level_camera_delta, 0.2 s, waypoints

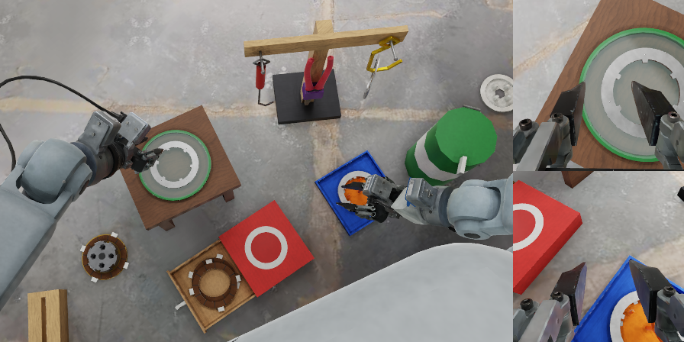R 191 1070 211, -66 72 23, 33 0 94, 39. L -212 967 295, 29 87 40, 81 0 -59, 40. Camera 1200, 0 97 24, 100 0 0

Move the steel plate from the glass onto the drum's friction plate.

R528513493498504495501 L500500500500499500501
